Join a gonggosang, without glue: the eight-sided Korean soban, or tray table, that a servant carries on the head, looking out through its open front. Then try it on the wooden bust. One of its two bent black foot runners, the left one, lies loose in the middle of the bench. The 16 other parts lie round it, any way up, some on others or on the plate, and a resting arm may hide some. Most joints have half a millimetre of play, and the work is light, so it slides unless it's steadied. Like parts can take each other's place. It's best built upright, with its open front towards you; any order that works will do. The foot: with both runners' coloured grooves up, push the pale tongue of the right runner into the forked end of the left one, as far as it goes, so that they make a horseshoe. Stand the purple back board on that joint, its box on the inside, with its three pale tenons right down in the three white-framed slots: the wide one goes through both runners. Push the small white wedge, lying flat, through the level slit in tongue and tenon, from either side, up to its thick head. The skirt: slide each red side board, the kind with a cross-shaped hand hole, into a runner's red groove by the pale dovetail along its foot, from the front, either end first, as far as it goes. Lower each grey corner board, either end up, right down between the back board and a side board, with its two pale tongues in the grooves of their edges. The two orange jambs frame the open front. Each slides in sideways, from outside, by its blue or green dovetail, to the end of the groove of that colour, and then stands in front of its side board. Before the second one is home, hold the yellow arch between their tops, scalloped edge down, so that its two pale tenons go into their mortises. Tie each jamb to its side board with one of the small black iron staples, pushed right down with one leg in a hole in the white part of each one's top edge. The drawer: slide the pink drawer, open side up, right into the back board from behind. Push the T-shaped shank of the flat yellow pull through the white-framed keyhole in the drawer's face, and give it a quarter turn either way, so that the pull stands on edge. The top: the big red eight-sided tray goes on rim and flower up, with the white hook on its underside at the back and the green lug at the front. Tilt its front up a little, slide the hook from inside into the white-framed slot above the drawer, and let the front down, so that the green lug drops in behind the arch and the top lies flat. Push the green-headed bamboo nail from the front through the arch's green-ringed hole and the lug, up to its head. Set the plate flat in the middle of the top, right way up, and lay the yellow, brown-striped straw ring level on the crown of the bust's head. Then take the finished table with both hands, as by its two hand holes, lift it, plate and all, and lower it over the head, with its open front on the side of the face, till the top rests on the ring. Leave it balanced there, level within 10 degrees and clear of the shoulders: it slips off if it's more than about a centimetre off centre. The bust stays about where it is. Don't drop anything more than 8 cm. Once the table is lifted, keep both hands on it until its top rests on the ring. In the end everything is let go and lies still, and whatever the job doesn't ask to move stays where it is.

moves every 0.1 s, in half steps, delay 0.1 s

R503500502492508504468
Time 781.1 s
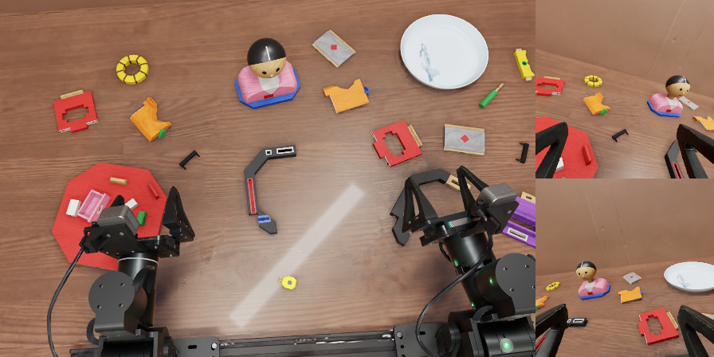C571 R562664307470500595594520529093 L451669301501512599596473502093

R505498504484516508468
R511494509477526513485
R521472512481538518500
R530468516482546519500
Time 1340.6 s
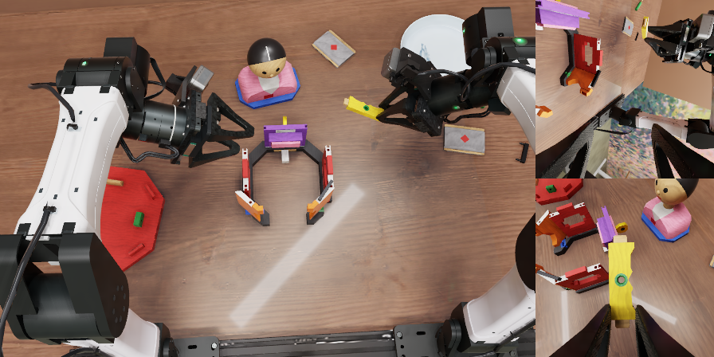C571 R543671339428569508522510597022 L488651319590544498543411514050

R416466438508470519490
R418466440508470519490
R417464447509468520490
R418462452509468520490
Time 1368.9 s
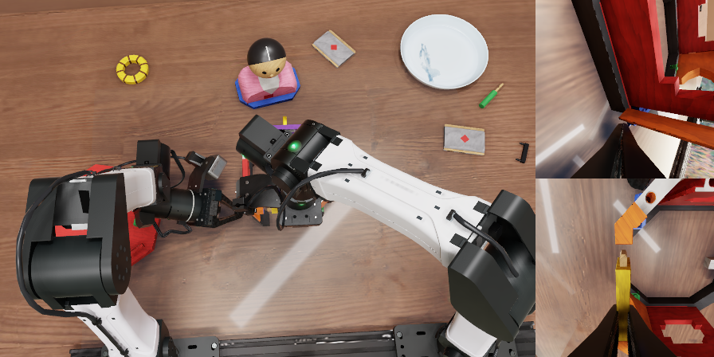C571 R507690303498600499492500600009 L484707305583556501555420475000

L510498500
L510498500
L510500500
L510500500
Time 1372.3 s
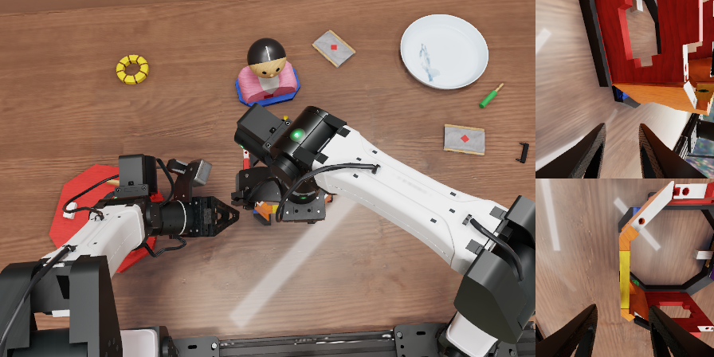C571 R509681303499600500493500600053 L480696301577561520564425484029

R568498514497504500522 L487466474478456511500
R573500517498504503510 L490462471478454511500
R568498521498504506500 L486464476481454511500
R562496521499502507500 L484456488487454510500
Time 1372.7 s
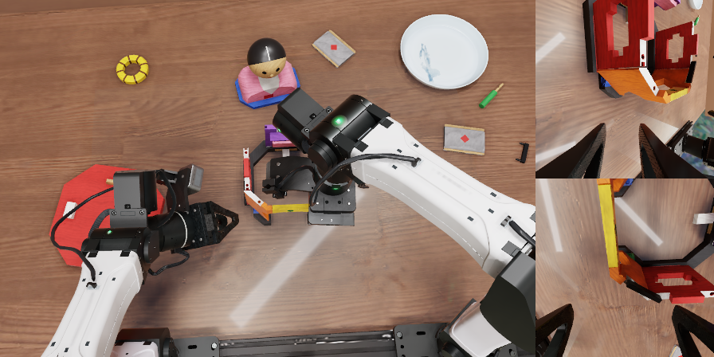C571 R521680306500600499500501600084 L481686297570564531568427498029

R561500520499500504500 L485452493487454510500
R568502521498500503500 L486438499491454511500
R547500515 L483446512497460510500
R550502517500496503500 L482444513498458512500
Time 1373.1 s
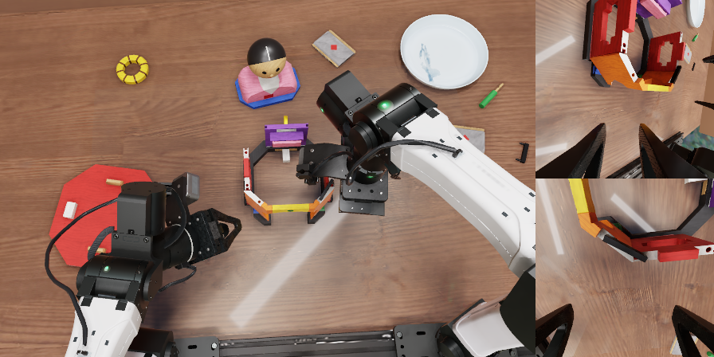C571 R533681310498600498504502600084 L483678292563567539569429511029

R559504519500498503500 L482450503494454511500
R574506523 L482440501496450512500
R575506524500500503500 L479438507498446512500
R574506523 L476444511498444512500
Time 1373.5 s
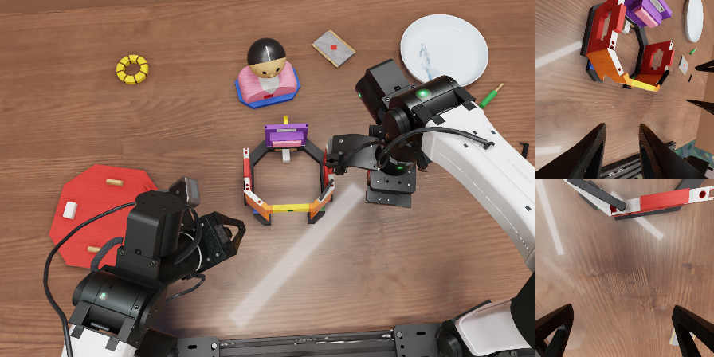C571 R543681313498600499507502600084 L484671289557570544570431520029

R574506523500498503500 L473450512498442512500
R572506529 L470468515498446512500
R568504536503496502500 L469482519500452510500
R567506541503496502500 L471494518500458510500
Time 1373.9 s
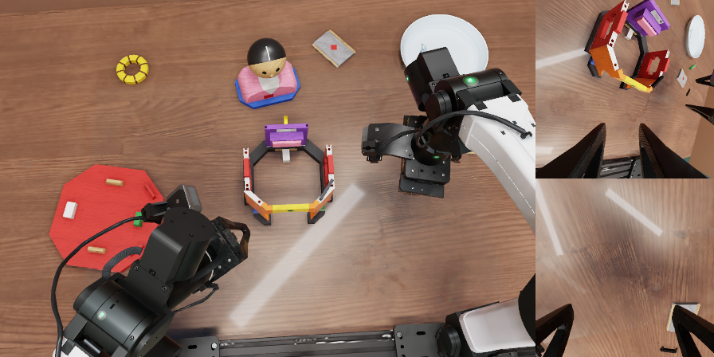C571 R558682318498600500512501599084 L486664286546573551567434534029

R545506533500494503500 L474492517501466508500
R548510533500494503500 L475490519501474508500
R557510538500496503500 L475488521502480507500
R572508544503500502500 L479486519502484507500
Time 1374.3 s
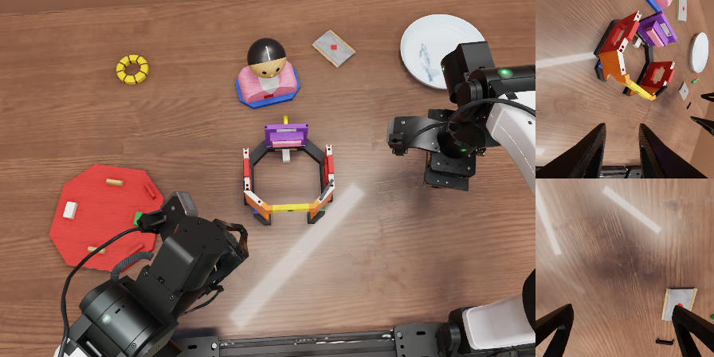C571 R569684322498600500514500599084 L485665286539574554564436542029

R548506536 L481486518504488508500
R548506536 L482486516504488508500
R557506538502496501500 L486490514503492505500
R575510544502500501500 L490494510502494504500
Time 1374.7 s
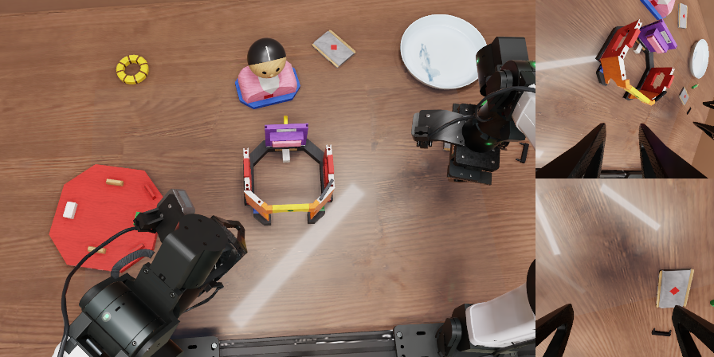C571 R579685325498600500516500599084 L484664287536575556564436543029

R551508535 L493498505
R554510535 L496498502
R561510539503498502500
R579514542503500502500
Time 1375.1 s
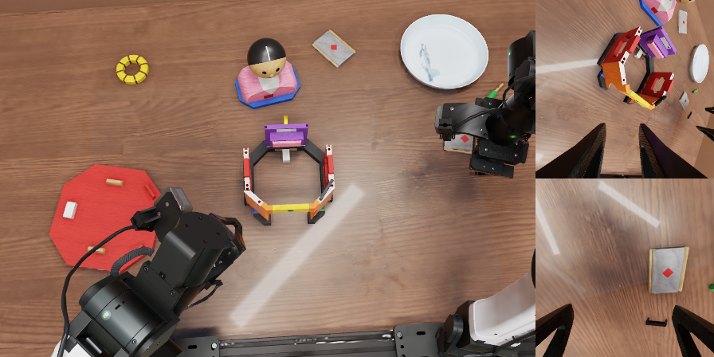C571 R589687328498600500518500598084 L483663288534575557564437544029

R554510532
R552510534502498501500
R561512539502500501500
R577518541502502501500
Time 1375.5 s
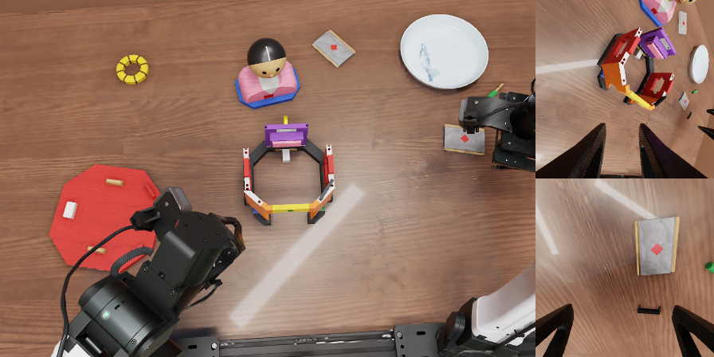C571 R600688332498600501521499598084 L483663288534575557564437544029

R584522536499504502500
R579522532499502502500
R573520527498502503500
R551516520
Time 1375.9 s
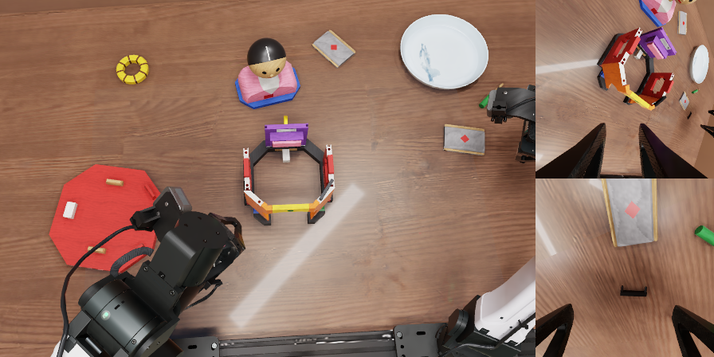C571 R613691336498600501526499597084 L483663288534575557564437544029

R541516520500500503500
R535516520500502503500
R537516521
R532518521500504503500
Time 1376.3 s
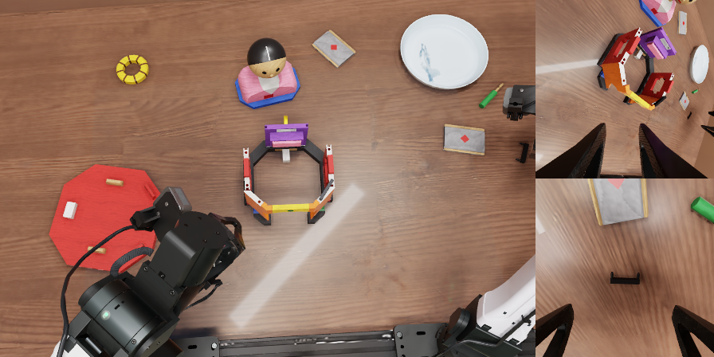C571 R620693338498600501528499596084 L483663288534575557564437544029

R519514515
R509516507498500503500
R506518505
R506522502496500502500
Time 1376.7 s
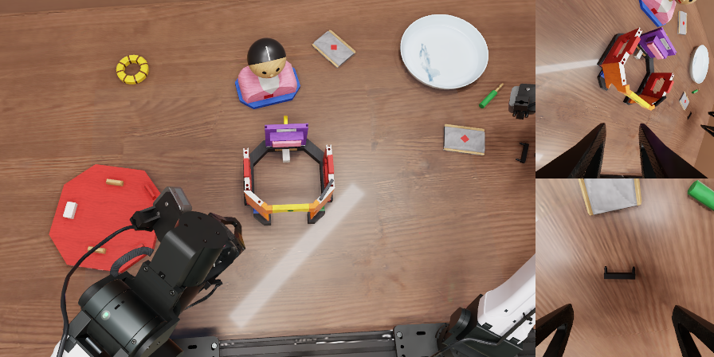C571 R623694339498600501530500595084 L483663288534575557564437544029

R504526495493502502500
R503532492493502502500
R503534490492502501500
R502532488490502503500
R503528490492502501500
R503526492493502502500
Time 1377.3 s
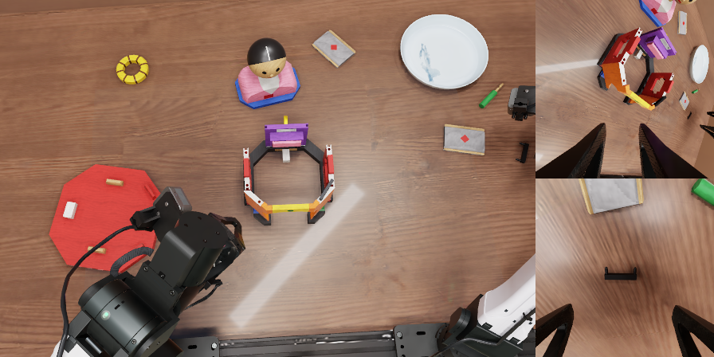C571 R623695338498600501530500595084 L483663288534575557564437544029

R503526492493502502500
R502526494493502502500
R502526494493502502500
R502522494493502502500
R501514496
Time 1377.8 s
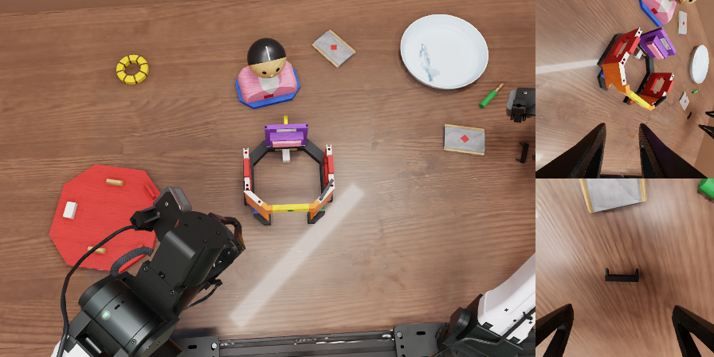C571 R623697338498600499530502595084 L483663288534575557564437544029

R501506498
hold
hold
hold
R501518498500502500468
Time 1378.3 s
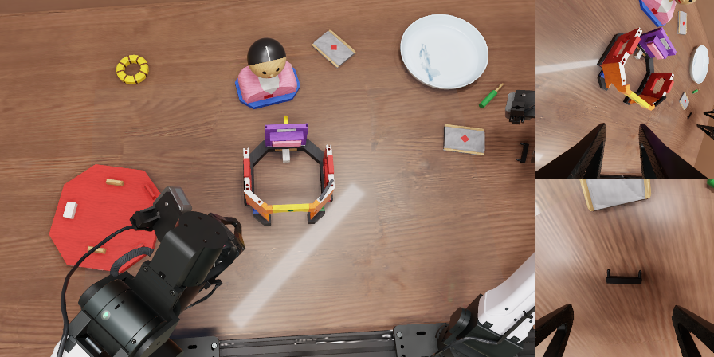C571 R623698338498600497530503595084 L483663288534575557564437544029

R505534497503502500468
R502536494500502500484
R499534492
R498530499
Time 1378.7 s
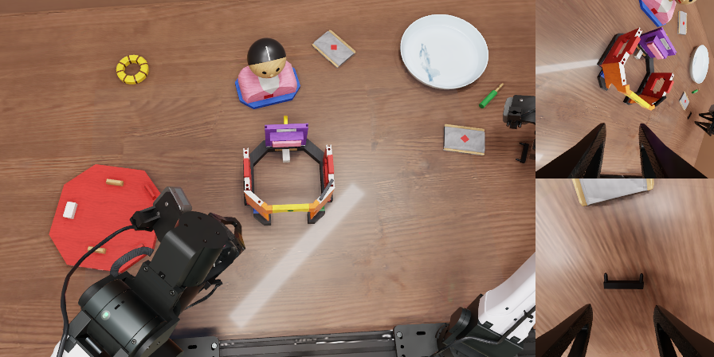C571 R624703337498600498532503595052 L483663288534575557564437544029

R498526499
R497524498
R497520498
R497520500
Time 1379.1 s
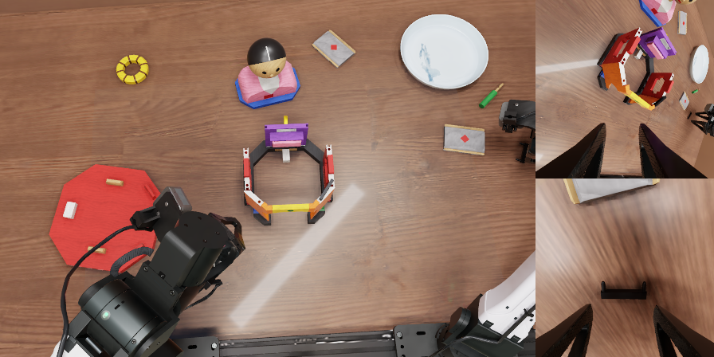C571 R624707337498600498532503595052 L483663288534575557564437544029

R497518498
R497518498
R496518499
R497514500
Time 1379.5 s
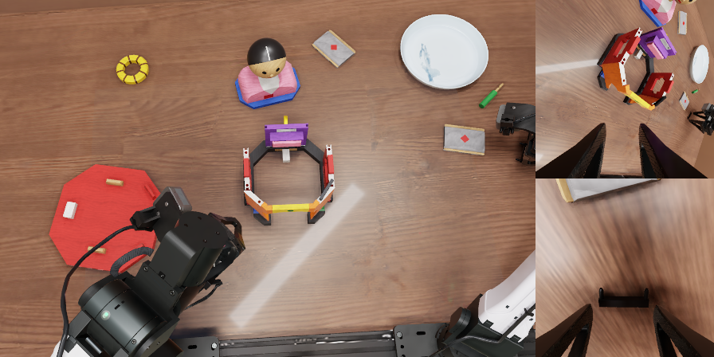C571 R624709337498600498532503595052 L483663288534575557564437544029

R496510499
R496506499
hold
hold
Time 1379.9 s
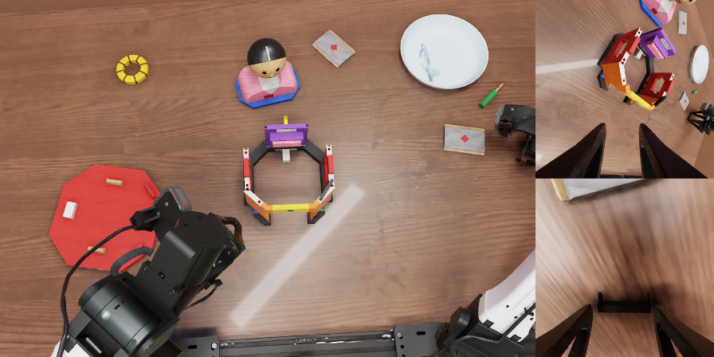C571 R624711337498600498532503595052 L483663288534575557564437544029

hold
R497500500500498500460
R499500502500498500460
R499500502500498500460
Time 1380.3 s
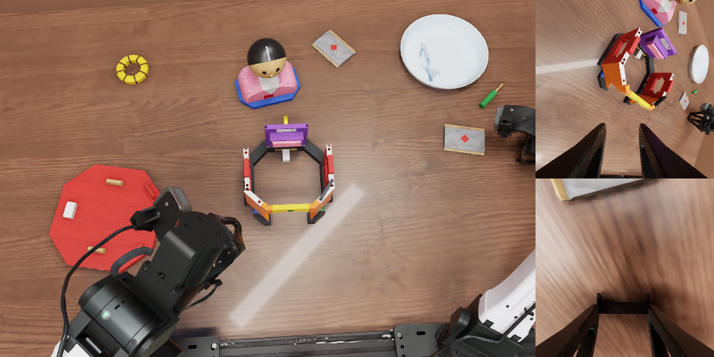C571 R624711337498600498532503595042 L483663288534575557564437544029

R499500502502498501460
R500500500500498500460
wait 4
R503470510504498498490 L504514508
R508442519509498495490 L509528517503498500500
